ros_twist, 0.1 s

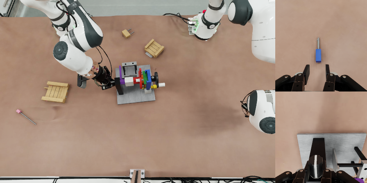R 494 -131 171, -4 34 -94, -99 -11 0, 27. L 639 686 57, -34 45 -83, 80 60 0, 37. Camera 827 30 932, -34 -2 -94, 0 100 -2

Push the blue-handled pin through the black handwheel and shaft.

right_twist: {linear: {x: 0.000, y: 0.000, z: 0.000}, angular: {x: 0.00, y: 0.00, z: 0.00}}
right_gripper: {position: 0.000}
left_twist: {linear: {x: -0.024, y: 0.029, z: -0.045}, angular: {x: 0.01, y: -0.01, z: 0.10}}
left_gripper: {position: 0.036}
